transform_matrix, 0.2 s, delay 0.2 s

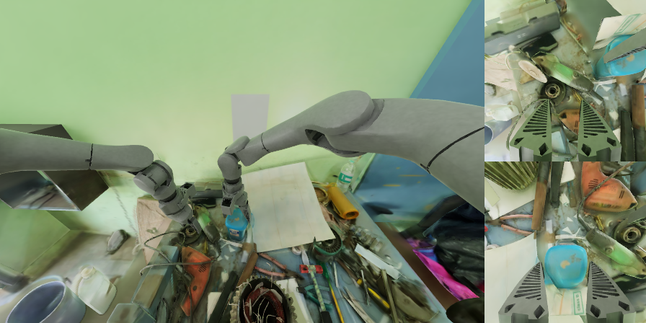R 514 60 122, 7 -4 -100, 26 97 -2, 110. L 463 260 123, 19 -8 -98, -38 -92 0, 74. Base. Camera 51 25 703, 86 1 -51, 1 -100 -1
right matrix: -0.964 0.255 0.071 0.514 0.253 0.967 -0.042 0.060 -0.079 -0.023 -0.997 0.122; gripper: 0.110
left matrix: 0.904 -0.382 0.192 0.463 -0.373 -0.924 -0.081 0.260 0.209 0.002 -0.978 0.123; gripper: 0.074
base: 0.000 0.000 0.000

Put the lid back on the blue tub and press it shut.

right matrix: -0.963 0.260 0.071 0.515 0.258 0.965 -0.047 0.058 -0.081 -0.027 -0.996 0.154; gripper: 0.115
left matrix: 0.904 -0.382 0.192 0.462 -0.373 -0.924 -0.082 0.260 0.209 0.002 -0.978 0.123; gripper: 0.075
base: 0.000 0.000 -0.001
